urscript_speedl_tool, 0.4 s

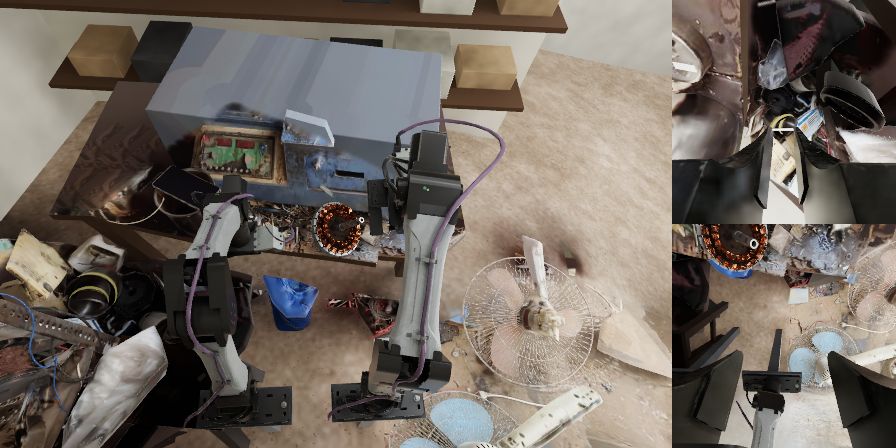R 133 669 396, -4 88 47, 100 1 7, 87. L -268 904 462, -8 99 10, 8 11 -99, 21. Camera 984, 1 86 52, 100 -1 0

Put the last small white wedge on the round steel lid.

speedl(in_tool([0.000, 0.000, 0.000, 0.00, 0.00, 0.00]), a=5) # right
rq_move(0) # right
speedl(in_tool([0.042, -0.097, 0.048, 0.04, 0.03, 0.34]), a=5) # left
rq_move(213) # left
